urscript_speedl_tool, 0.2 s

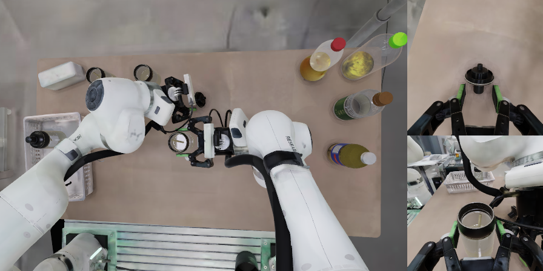R -167 711 -11, -97 24 -3, -4 -1 100, 63. L -155 820 123, 47 88 8, 19 -1 -98, 48. Camera 852, -14 99 1, 99 14 0

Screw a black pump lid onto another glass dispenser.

speedl(in_tool([0.000, 0.000, 0.000, 0.00, 0.00, 0.00]), a=5) # right
rq_move(186) # right
speedl(in_tool([-0.011, 0.001, 0.056, 0.00, 0.00, 0.00]), a=5) # left
rq_move(107) # left
